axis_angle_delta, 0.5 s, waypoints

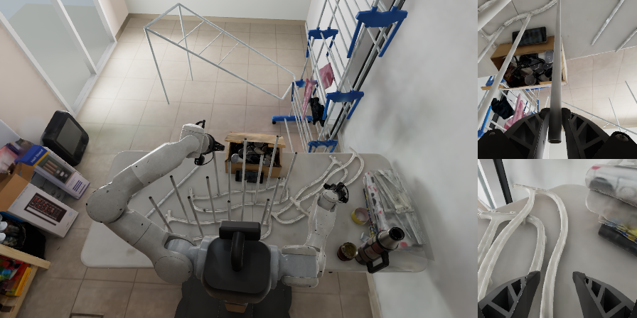R 518 -553 75, 62 -56 -55, -67 -74 0, 36. L 456 134 519, 57 -13 -81, 22 97 0, 11. Camera -193 -2 1379, 56 2 -83, 6 -100 1

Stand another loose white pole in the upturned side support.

right position: 0.0 0.0 0.0; rotation: -0.04 -0.07 -1.00 0.1
left position: 0.8 0.7 -0.3; rotation: -0.26 0.43 0.86 0.2; gripper: 0.0
